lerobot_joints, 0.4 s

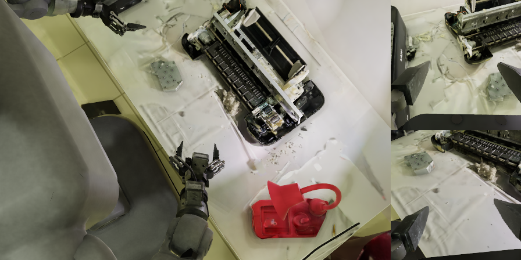R joints -88 53 4 102 6 -3 -18, 266 -49 92, 46 67 -58, 83 -56 0, 88. L joints 117 -55 -45 -115 -27 4 11, 298 337 185, 79 -21 -58, -26 -96 -2, 88. Camera 168 -204 1103, 10 19 -98, 87 -49 0
{"right_j1.pos": -88.2, "right_j2.pos": 52.6, "right_j3.pos": 3.6, "right_j4.pos": 102.3, "right_j5.pos": 5.8, "right_j6.pos": -3.2, "right_j7.pos": -17.6, "right_grip.pos": 100, "left_j1.pos": 116.9, "left_j2.pos": -54.6, "left_j3.pos": -44.9, "left_j4.pos": -114.7, "left_j5.pos": -26.6, "left_j6.pos": 4.0, "left_j7.pos": 11.1, "left_grip.pos": 100}

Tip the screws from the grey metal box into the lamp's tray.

{"right_j1.pos": -70.3, "right_j2.pos": 62.7, "right_j3.pos": -9.0, "right_j4.pos": 91.6, "right_j5.pos": -2.4, "right_j6.pos": -6.4, "right_j7.pos": -28.2, "right_grip.pos": 100, "left_j1.pos": 116.9, "left_j2.pos": -54.6, "left_j3.pos": -44.9, "left_j4.pos": -114.7, "left_j5.pos": -26.6, "left_j6.pos": 4.0, "left_j7.pos": 11.1, "left_grip.pos": 100}
